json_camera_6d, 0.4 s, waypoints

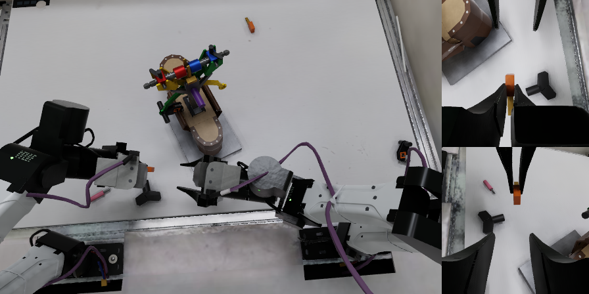R -78 62 693, -98 -11 17, 13 -99 8, 44. L -164 45 692, 77 13 63, -10 99 -8, 10. Camera 804, -1 -33 -94
{"right": {"position": [-0.078, 0.062, 0.693], "rotation": [-0.155, -0.098, -0.983, 0.128, -0.989, 0.079], "gripper": 0.044}, "left": {"position": [-0.164, 0.045, 0.692], "rotation": [0.631, -0.002, -0.776, -0.100, 0.991, -0.084], "gripper": 0.010}}

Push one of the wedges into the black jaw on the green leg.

{"right": {"position": [-0.088, 0.059, 0.676], "rotation": [-0.102, -0.094, -0.990, 0.124, -0.989, 0.081], "gripper": 0.045}, "left": {"position": [-0.151, 0.046, 0.675], "rotation": [0.556, 0.050, -0.830, -0.152, 0.987, -0.043], "gripper": 0.000}}
